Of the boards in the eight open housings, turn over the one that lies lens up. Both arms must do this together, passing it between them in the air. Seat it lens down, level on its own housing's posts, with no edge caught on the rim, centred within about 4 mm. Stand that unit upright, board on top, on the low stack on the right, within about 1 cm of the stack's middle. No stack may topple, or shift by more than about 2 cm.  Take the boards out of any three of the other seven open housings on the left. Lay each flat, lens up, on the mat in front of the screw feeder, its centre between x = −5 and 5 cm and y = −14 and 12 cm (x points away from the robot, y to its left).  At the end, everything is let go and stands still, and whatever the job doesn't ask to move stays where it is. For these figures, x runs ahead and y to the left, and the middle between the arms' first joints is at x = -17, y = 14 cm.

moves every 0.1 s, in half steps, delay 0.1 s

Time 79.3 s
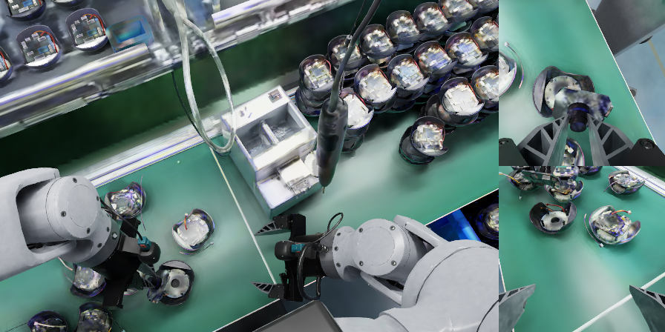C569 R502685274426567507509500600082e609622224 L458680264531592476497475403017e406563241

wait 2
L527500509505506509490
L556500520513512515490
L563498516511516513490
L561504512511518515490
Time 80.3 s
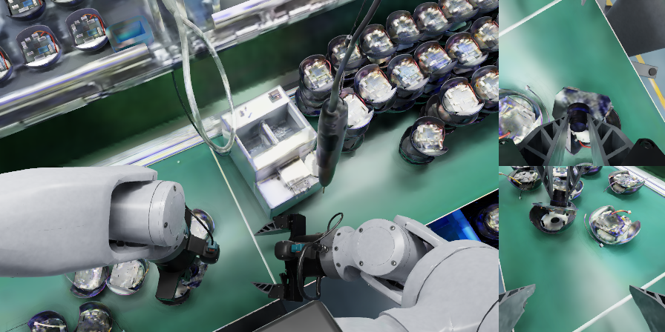C569 R502685274426567507509500600082e609622224 L475682271507599488486489402017e422563259

L559530514518524522490
L553536509516524522490
L540544506516522524490
L532548503516524524490e612524548
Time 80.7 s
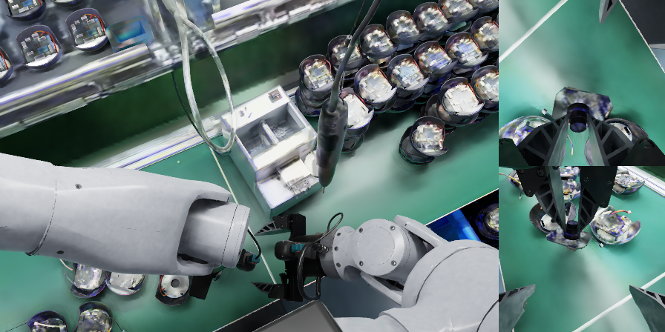C569 R502685274426567507509500600082e609622224 L483688274491600500474497403017e435567269

L519538496509514513490e588504529
L504526498504506504490
L496516504
L500512500
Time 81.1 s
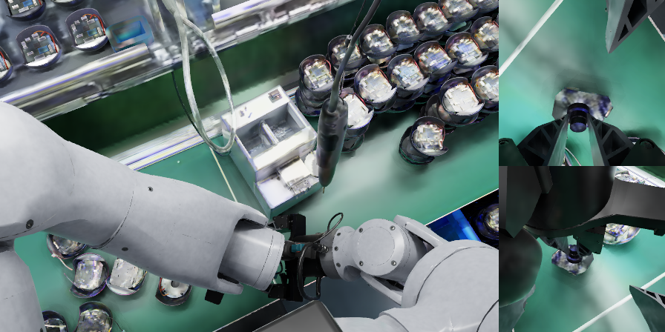C569 R502685274426567507509500600082e609622224 L486694274484599506467501406017e448570274

L500506500e522490502
L500504500500502502494e522488502
L498500504500502502534
L500500500500500500533
